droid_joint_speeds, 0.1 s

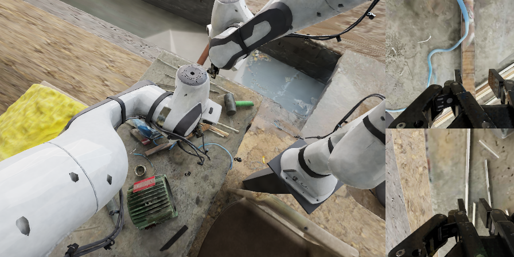R joints 7 14 -1 -133 -1 148 -20, 519 -378 76, 0 0 -100, -40 92 0, 24. L joints -39 38 -22 -97 18 130 29, 357 -142 82, 0 1 -100, 99 -17 0, 40. Camera 153 -4 756, 28 -19 -94, -56 -83 0

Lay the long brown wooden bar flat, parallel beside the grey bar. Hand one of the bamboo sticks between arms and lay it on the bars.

[0.00, 0.31, 0.00, 0.01, 0.00, 0.30, 0.00, 0.73, -0.05, 0.22, 0.07, 0.00, 0.08, 0.23, -0.05, 0.54]
